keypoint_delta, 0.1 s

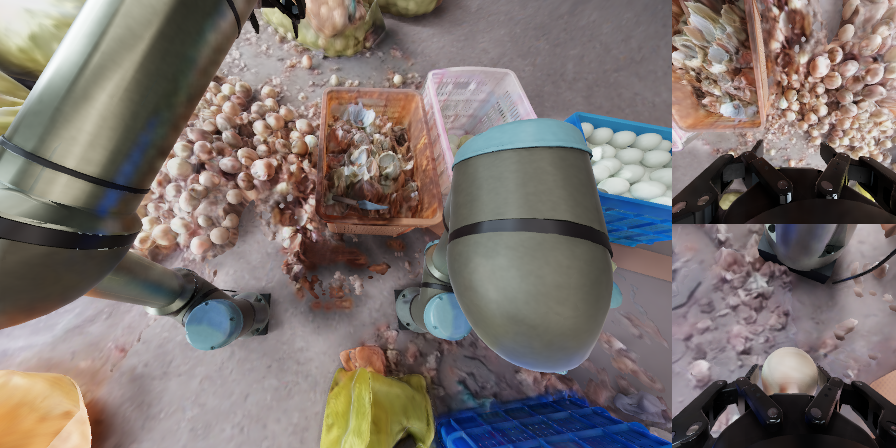R 554 728 -6, -9 100 -2, -37 -2 93, 88. L -133 273 579, 2 92 40, -100 0 5, 87. Camera 768, 2 94 33, 100 -2 0

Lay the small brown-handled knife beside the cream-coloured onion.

R500493500500500500500499500 L500500500496500500505500500
